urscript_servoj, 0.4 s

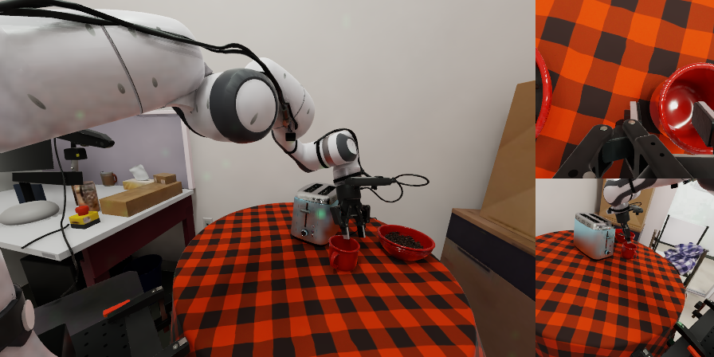R joints -4 70 2 -45 -24 100 -58, 714 -125 94, -27 -35 -90, -88 48 8, 53. Camera 139 -330 422, 67 70 -25, 72 -69 -1
servoj([-0.0713, 1.2209, 0.0406, -0.7936, -0.4229, 1.7446, -1.0170])
rq_move(105)

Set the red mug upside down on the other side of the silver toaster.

servoj([-0.0895, 1.2262, 0.0372, -0.8559, -0.4265, 1.8154, -0.9890])
rq_move(255)
